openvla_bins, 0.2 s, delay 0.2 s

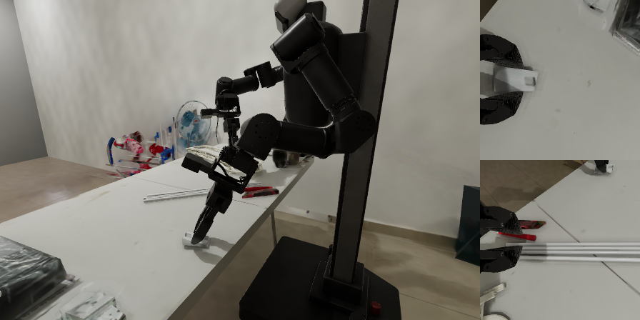R -20 -14 1063, 12 99 -12, -28 15 95, 18. L -124 214 693, -50 83 23, -2 -28 96, 38. Camera 421, 0 -96 -28

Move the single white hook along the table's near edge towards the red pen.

128 128 128 128 128 128 50 128 128 128 128 127 128 141
